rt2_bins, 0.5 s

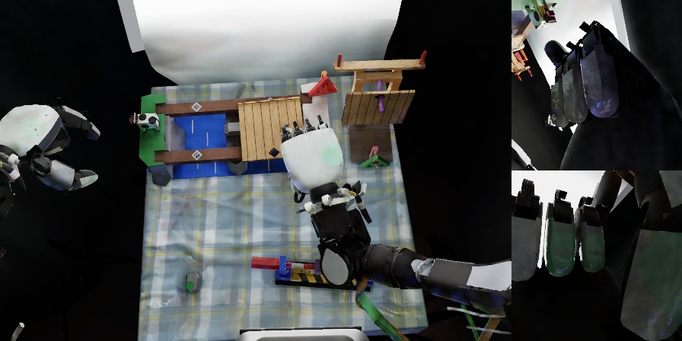R 524 -16 83, 40 64 -65, -79 -12 -60, 18, tips 51 98 65, 57 56 71, 29 84 -6, 46 77 -14, 60 74 -27. L 488 322 167, 6 -75 -66, 100 1 8, 56, tips 22 -111 81, 27 -34 87, 19 -76 9, 36 -75 -1, 51 -74 -12. Camera 165 -7 924, 36 6 -93, 1 -100 -6

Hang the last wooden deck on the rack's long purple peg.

0 131 128 142 129 128 127 255 128 128 128 128 128 128 128 128 128 128 128 128 128 128 128 128 128 128 128 128 128 91 128 128 128 128 128 128 128 128 128 128 128 128 128 128 128
